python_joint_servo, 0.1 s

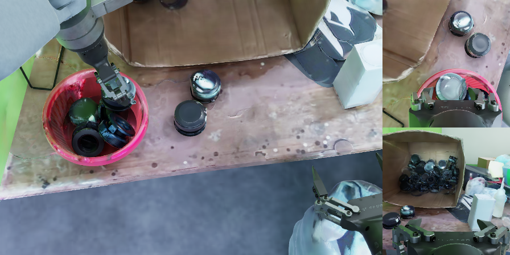R joints -98 81 34 127 9 -14 -5, 421 -219 151, 95 12 -28, 13 -99 0, 103. L joints -43 -75 117 -55 -81 30 49, 616 137 93, -1 -17 -98, -92 -38 7, 68. Camera 117 51 967, 42 -4 -90, -9 -100 0
right.servo_j([-1.702, 1.406, 0.602, 2.218, 0.153, -0.242, -0.085])
right.gripper.move(0.103)
left.servo_j([-0.754, -1.312, 2.035, -0.959, -1.422, 0.524, 0.854])
left.gripper.move(0.068)

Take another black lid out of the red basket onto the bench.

left.servo_j([-0.739, -1.320, 2.037, -0.948, -1.419, 0.521, 0.850])
